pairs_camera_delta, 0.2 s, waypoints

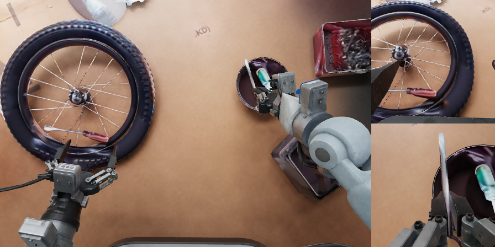R 185 -92 728, -28 -43 86, 95 -24 19, 8. L -208 45 615, 11 -75 65, 99 15 1, 101. Camera 847, 0 -9 -100

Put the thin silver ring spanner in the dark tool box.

R: position x=-3 y=-4 z=-14 rotation rx=+0.6 ry=-0.3 rz=-0.2 grip=-8
